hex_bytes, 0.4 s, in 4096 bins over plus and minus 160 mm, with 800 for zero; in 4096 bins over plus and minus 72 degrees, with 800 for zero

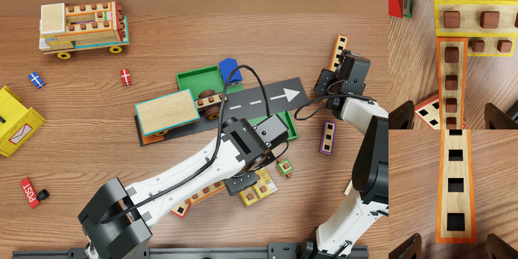R 413 855 464, 23 71 66, 94 0 -34, 56. L 88 767 164, 1 100 0, 45 -1 -89, 60. Camera 899, 0 94 34, 100 0 0

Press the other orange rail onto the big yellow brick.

80380388380080080069A80080080080080080058F
